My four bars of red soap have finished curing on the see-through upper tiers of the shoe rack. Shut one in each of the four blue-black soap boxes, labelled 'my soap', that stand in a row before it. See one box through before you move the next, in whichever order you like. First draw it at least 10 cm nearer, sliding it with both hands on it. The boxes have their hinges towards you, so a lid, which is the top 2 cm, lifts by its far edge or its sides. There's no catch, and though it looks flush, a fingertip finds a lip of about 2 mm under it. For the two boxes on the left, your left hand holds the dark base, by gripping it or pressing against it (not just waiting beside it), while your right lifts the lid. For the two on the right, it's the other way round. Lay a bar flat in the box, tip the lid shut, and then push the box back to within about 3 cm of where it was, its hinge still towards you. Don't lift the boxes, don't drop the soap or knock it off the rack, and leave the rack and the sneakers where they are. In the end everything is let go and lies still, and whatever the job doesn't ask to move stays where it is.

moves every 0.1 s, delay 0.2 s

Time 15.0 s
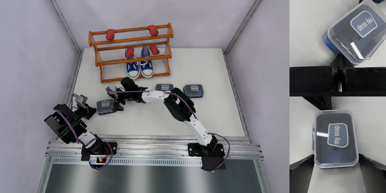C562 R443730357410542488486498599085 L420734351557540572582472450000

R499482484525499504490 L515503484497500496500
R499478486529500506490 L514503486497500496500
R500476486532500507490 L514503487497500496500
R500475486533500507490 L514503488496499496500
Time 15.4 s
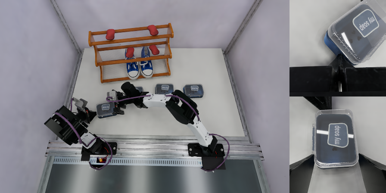C562 R444728353409542494486482597085 L420734348557540572582473450000

R501474486533501508490 L514503489496499496500
R501473486533501508490 L513503489496499496500
R501473486533501509490 L512503490496500495500
R501472486534501510490 L511503492496500495500
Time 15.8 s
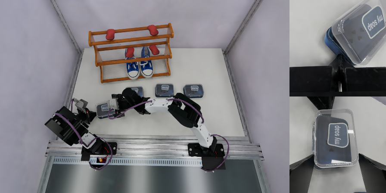C562 R445725350408538505487455589085 L421734347556540573583474450000

R501472486534501510490 L509503493496500495500
R502472485534501510490 L507502494496500495500
R503479484533501509490 L504502495496500496500
R504485483532501508490 L502502497496501496500
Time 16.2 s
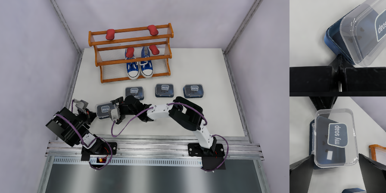C562 R445722347406531515489431572085 L421734346556539573583473451000

R505488483532502508490 L499502499497501497500
R505491482531501508490 L496501500497501498500
R505491482531501508490 L494501501
R506492482531501509490 L492501501
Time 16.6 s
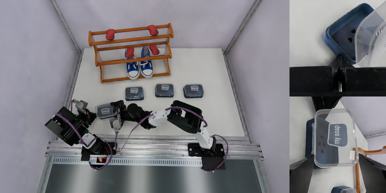C562 R446720344405522522492413549085 L422734345557538573582469452000

R507492481530501509490 L491501499
R508493481530501509490 L490502498498502502500
R507493485522501507490 L490502498498502503500
R505495487516500505490 L489503500499502504500
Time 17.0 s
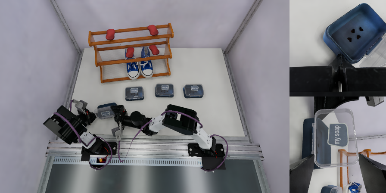C562 R447720340404510526497403523085 L422734345558538572581466452000

R503498489510499503490 L488505501499501505500
R501500489507499502490 L486506501499501505500
R501503489506498501490 L486507501499501505500
R500505488505498501490 L485508501499501506500
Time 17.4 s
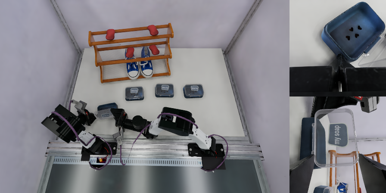C562 R447720338404504527498400509085 L422734344559538571580464452000

R499506489504498500490 L485508501500501507500
R500506489 L485508502500502508500
R500505490 L486508502499502508500
R500505491 L486508502499502509500
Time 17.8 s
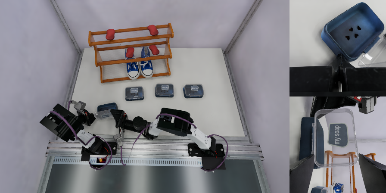C562 R447720337403502526499400503085 L422734344559536572580462453000

R500506491 L486508502499502509500
R500505491 L486508502499502509500
R500506491 L486508502499502509500
R500505492 L486507503500502509500
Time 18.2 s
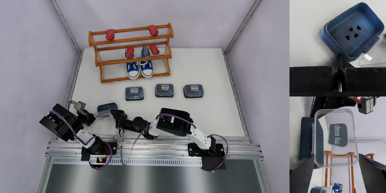C562 R447720337403502526499400503085 L422734344560537571580462453000

R500505493 L487507503501502509500
R500505494 L488506503501501508500
R501505497 L494501504503500503500
R503505503 L496499504503500502500
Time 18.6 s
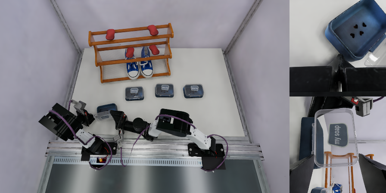C562 R446720335403501525499400502085 L420736343559542569581465452000

R503505503 L496499504503500502500
R503505503 L496499504503500502500
R503505503 L496499504503500502500
R502504503 L496499504503500502500
R502504503 L497499503503500502500
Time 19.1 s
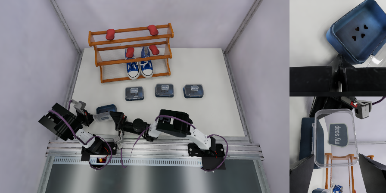C562 R446720334403501524500400503085 L420736343559542569581465452000

R502504504 L497499503503500501500
R502504504 L498499503
R502504503 L498499502
R502504502
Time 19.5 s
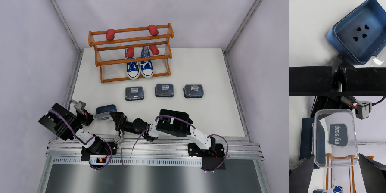C562 R446720334403501523500400504085 L419736344559542569581466451000

R501503502
R501504502
R501503502
R501504501
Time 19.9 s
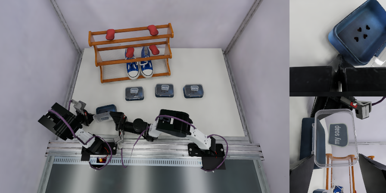C562 R446720334403501523500400504085 L419736344559541569581467451000

R501503501
R501503502
R501503502
R501503502
R501503500
R500503500
R503498497500501500514 L501493497498500499500
R505493495500502502510 L500487494
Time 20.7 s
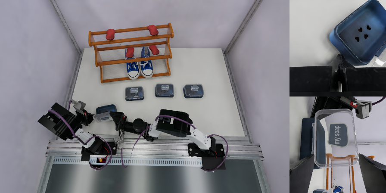C562 R446720334403501523500400504085 L419736344559541570581468451000

R515487489500502501509 L499477494
R522473485500502504500 L503467495498500497500
R531483486494502498500 L506464498499500496500
R533493491489501494500 L508466500500500495500
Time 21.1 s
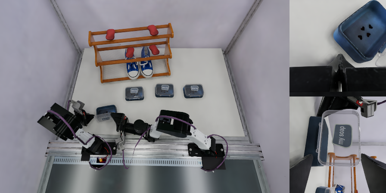C562 R450723331403506523495400504095 L415734344556544570583472451000

R535493502484501491500 L511475499499499493500
R538492509480501489500 L513483497499500492500
R535479519477504494500 L513487497499500492500
R528464525475507500500 L512488498499499493500
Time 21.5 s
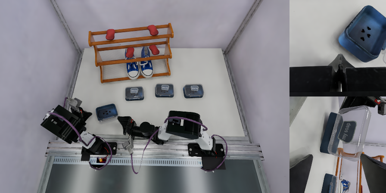C562 R463727328405524521479404516094 L414728344556544570583474451000

R517450526480509513500 L511488499499499493500
R511442526486510523500 L510489499499499493500
R510442529490513528500 L510489499499499494500
R510439533491515529500 L508491500500499495500
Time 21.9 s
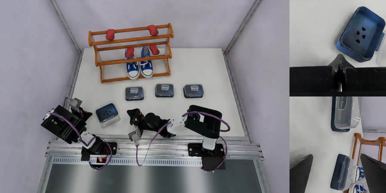C562 R475724336410536526476411539094 L415728344557544570582472451000

R509429538493517532500 L506493501500499496500
R500425531498513531500 L504495502501499497500
R494430521503508527500 L502498501
R498436523502509525500
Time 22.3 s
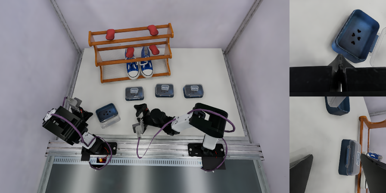C562 R483723344412533535491416554094 L416726343557543570582469452000

R506437530499512525500
R514434540496517526500
R509436535499514524500
R508438534499513524500
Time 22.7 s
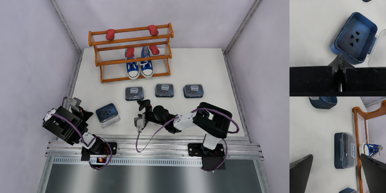C562 R486719350414529543503420560094 L416725344557542571582468452000

R508440534498513524500
R511435540497515526500
R505433535501512525500
R503426536503512527500
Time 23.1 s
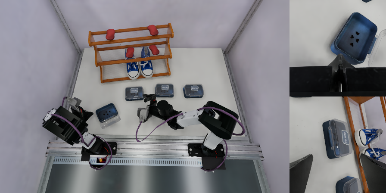C562 R493717358419529552517427566094 L416725344557542571582468452000

R494430526506508524500
R500428532504510525500
R498429528507508523500
R495431523509506522500
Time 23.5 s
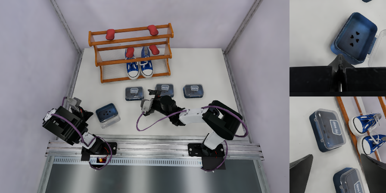C562 R498715364424527558529434569094 L416725344557542571582468452000

R498429527507508523500
R505428535505511524500
R503427533506510523500
R499429528509508521500
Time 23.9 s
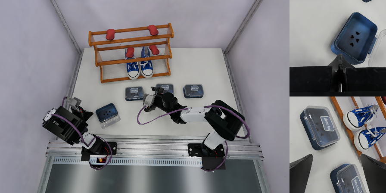C562 R501713369427527563538440570094 L416725344557542571582468452000

R501430527508508521500
R506430533505511523500
R505429532507510522500
R501429527510507521500
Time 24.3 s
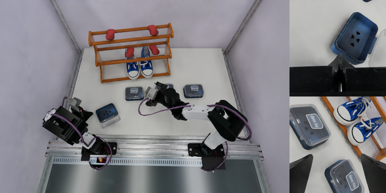C562 R506710374432528568548446569094 L416725344557542571582469452000

R502430527509508521500
R507429533506511522500
R505428532508509521500
R501429527511507519500
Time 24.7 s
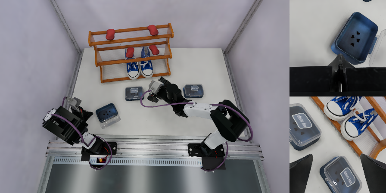C562 R510708380437528573557454568094 L416725344557542571582469452000

R503430527510508519500
R508433533506511520500
R506431533508510519500
R503433528511508518500
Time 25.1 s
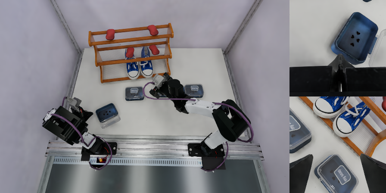C562 R514706385442530576566461565094 L416725344557542571582469452000

R504438528509509517500
R507442535505512518481
R513440547502516520481
R510443542505514518485
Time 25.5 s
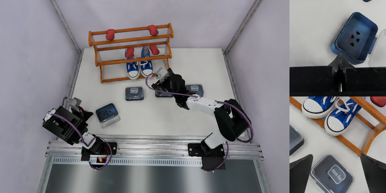C562 R518703390448532580574469560090 L416725344557542571582468452000

R509451543503515518500
R507457542501516518500
R503455552500519520500
R503451559501522521500
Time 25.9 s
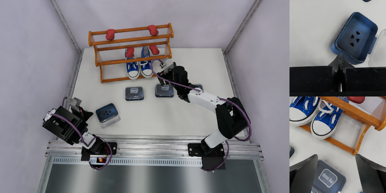C562 R524700399458535584585481550075 L416725344557542571582468452000

R501453547504517517500
R495457542506514516500
R492459538508511514500
R489457542510510514500
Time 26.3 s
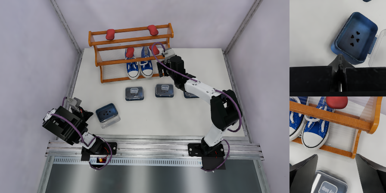C562 R526699410470541586593493535075 L416725344557542571582468452000

R491455537511508512500
R491455532514505510500
R490453530516502509500
R487453530517501509500
